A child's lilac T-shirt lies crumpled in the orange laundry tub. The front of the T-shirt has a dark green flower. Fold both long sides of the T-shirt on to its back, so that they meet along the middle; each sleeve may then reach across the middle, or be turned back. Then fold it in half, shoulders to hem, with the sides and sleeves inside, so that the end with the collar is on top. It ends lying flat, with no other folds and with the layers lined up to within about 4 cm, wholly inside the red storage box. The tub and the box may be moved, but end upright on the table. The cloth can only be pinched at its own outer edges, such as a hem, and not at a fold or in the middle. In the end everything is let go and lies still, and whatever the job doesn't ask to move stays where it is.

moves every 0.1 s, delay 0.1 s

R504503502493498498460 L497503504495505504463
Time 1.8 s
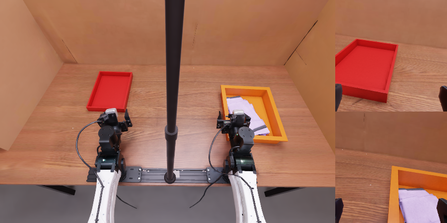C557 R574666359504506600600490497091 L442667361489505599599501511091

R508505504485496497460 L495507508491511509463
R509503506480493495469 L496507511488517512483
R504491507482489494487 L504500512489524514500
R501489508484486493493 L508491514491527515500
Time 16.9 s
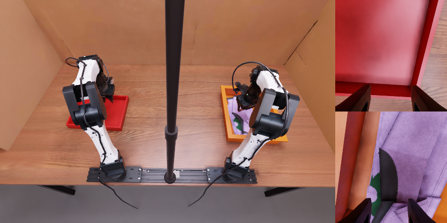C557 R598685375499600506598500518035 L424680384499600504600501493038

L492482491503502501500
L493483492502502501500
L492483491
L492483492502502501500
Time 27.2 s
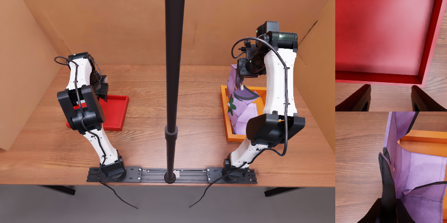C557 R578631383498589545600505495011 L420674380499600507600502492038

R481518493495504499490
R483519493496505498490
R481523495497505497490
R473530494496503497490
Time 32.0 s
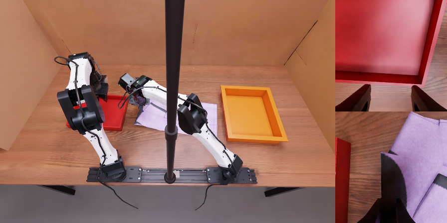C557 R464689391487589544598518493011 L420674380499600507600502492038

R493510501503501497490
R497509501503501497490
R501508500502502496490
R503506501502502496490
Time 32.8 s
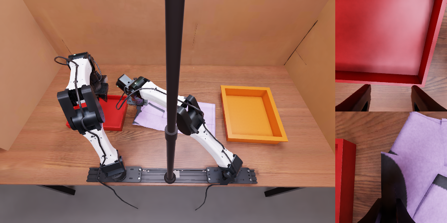C557 R461690392487588546598518493011 L420674380499600507600502492038

R502505500
R502504500
R502505500
R501505499
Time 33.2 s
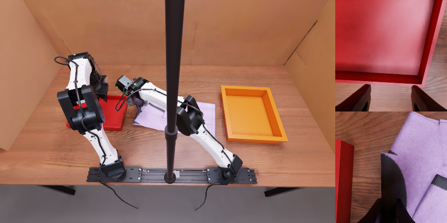C557 R461690392489587548598517493011 L420674380499600507600502492038

R501505499
R501504498
R501503499
hold
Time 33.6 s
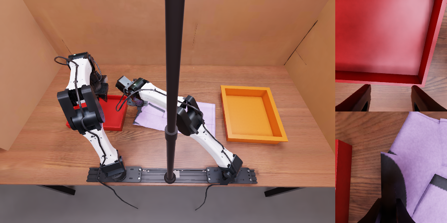C557 R462691392489587548598516492011 L420674380499600507600502492038

hold
hold
hold
R500498500500500500526
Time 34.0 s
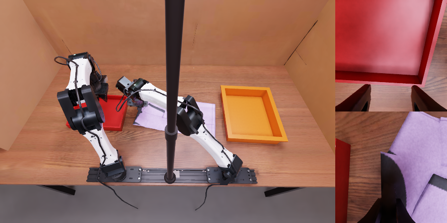C557 R462692392490587547598516492011 L420674380499600507600502492038

R500498500500500500526
R500498500500500500519
R500498500
hold
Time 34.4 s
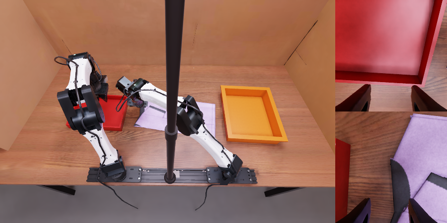C557 R462692392490587547598516492036 L420674380499600507600502492038

hold
R489496500502500504500
R477493500505500507500
R482482501506499508500
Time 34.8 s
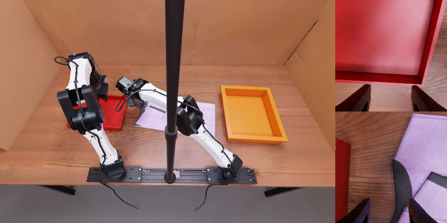C557 R461691391489587548598517493036 L420674380499600507600502492038

R492472501505499506500
R510473506502494501500
R522472510501489498500
R528472512500482496500
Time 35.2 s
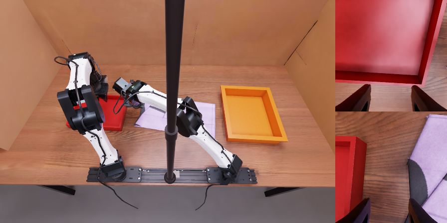C557 R457690390485586549598519497036 L420674380499600507600502492038

R530473517500478496500
R530478516499475495500
R528482513498473494500
R527485510498472493500
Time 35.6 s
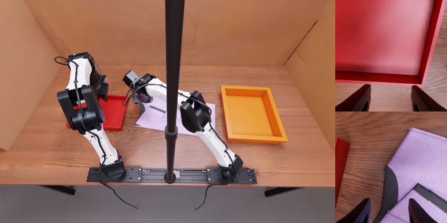C557 R466688395483588544599513511036 L420674380499600507600502492038

R527485509498471493500
R528483509498471494500
R528482510498471494500
R528481511499471495500
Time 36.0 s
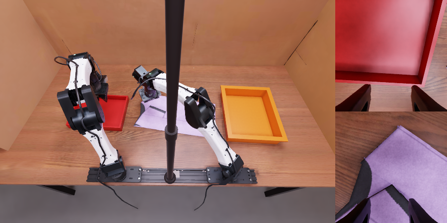C557 R476691398483593533593504537036 L420674380499600507600502492038

R526479512499471496500
R523479514500471497500
R521480516500471497500
R522488516500471496500
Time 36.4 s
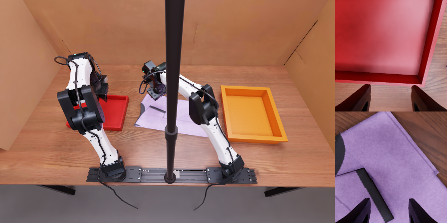C557 R486690400485596524582499557036 L420674380499600507600502492038

R523499516499471495500
R524512515498471494500
R524517515497471494500
R523516514497472495500
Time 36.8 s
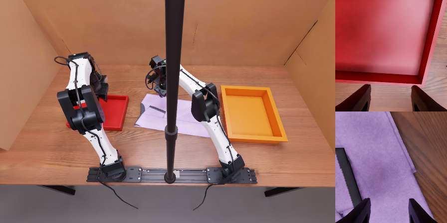C557 R495690404487598517563495578036 L420674380499600507600502492038

R519513513498475497500
R515511511499478498500
R509505507500484500500
R507505506499487500500
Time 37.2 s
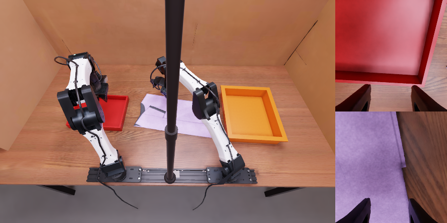C557 R502695407490599512544494590036 L420674380499600507600502492038

R508506505499489500500
R509508505498490499500
R509508505498491499500
R509508505498492500500
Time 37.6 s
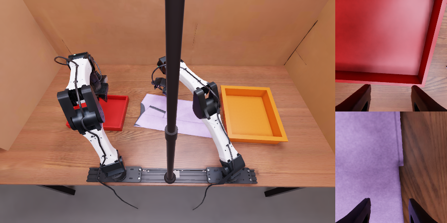C557 R504697407491599510534494594036 L420674380499600507600502492038

R509506507499492500500
R509504507499493500500
R507504506499494500500
R505502505500496501500
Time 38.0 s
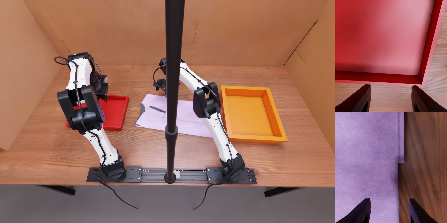C557 R506699408492599508527495596036 L420674380499600507600502492038

R503499504
R503498504
R504498503
R504498502
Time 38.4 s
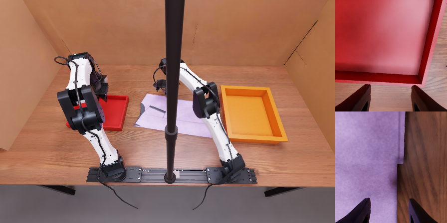C557 R506700408492599508525494597036 L420674380499600507600502492038

R503498502
hold
R499498499
R498498498
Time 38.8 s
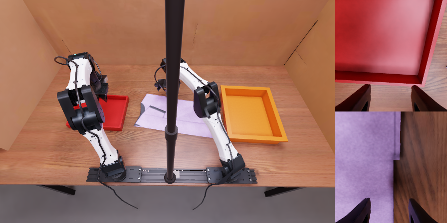C557 R507700409492599508525494597036 L420674380499600507600502492038

R498497499
R499496500
R499496500
R499496501
